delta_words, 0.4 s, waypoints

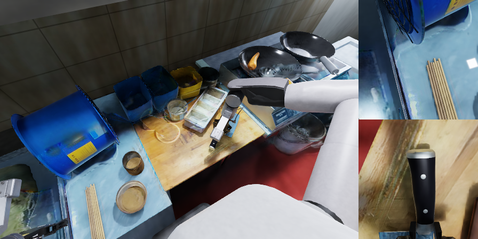R 203 716 443, -5 100 0, -84 -4 55, 23. L -401 615 36, -9 93 34, 97 0 25, 69. Camera 746, 0 81 59, 100 0 0

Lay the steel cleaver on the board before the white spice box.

R right 1 down 11 near 1 tipaway 0 close 23 L right 0 tipaway 0 open 1
